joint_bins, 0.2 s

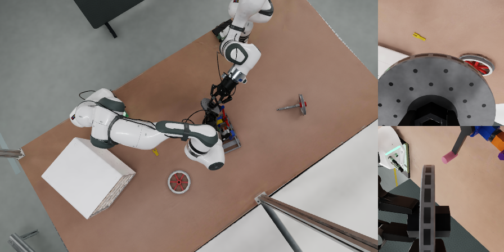R joints 8 30 34 -87 37 91 7, 360 -18 339, -71 44 -55, 11 -70 -70, 13. L joints -47 -11 -9 -140 -109 161 -82, 335 32 323, 22 -82 -53, 86 42 -30, 30. Camera 547 -258 1466, -16 9 -98, 56 83 -1

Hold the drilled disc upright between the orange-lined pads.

128 128 128 128 128 128 128 0 128 128 128 128 128 128 128 149
